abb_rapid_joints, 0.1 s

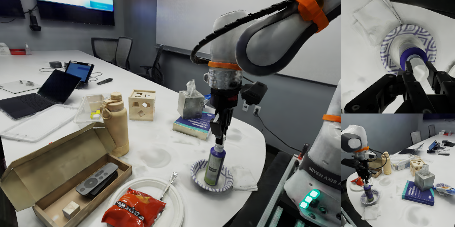R joints 11 -28 16 -167 12 132 5, 260 127 190, -14 -3 -99, -18 98 0, 25. Camera 71 564 489, 62 -65 -45, -70 -72 7
MoveAbsJ [11.2,-28.2,15.7,-167.0,11.9,132.2,4.9], vmax, fine, tool0;
g_MoveTo 25.0;

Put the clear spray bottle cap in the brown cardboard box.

MoveAbsJ [11.2,-28.7,15.7,-166.7,11.7,131.6,4.9], vmax, fine, tool0;
g_MoveTo 0.0;
